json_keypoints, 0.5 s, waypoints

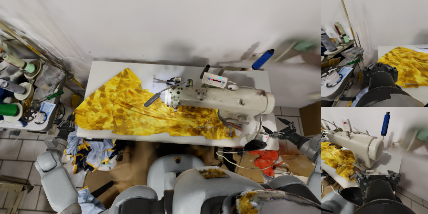R 297 -456 128, 74 31 -59, 38 -93 -1, 102. L 426 649 72, 91 -9 -40, -12 -99 -5, 9. Camera 135 152 1009, 31 -2 -95, -6 -100 0
{"right": {"points": [207.6, -492.5, 199.2, 274.0, -399.3, 128.5, 319.8, -512.1, 127.5]}, "left": {"points": [316.0, 660.3, 119.1, 423.9, 634.8, 70.9, 427.4, 663.7, 72.3]}}

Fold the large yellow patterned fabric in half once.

{"left": {"points": [320.3, 681.0, 253.9, 429.3, 663.3, 205.9, 432.1, 682.9, 209.2]}}
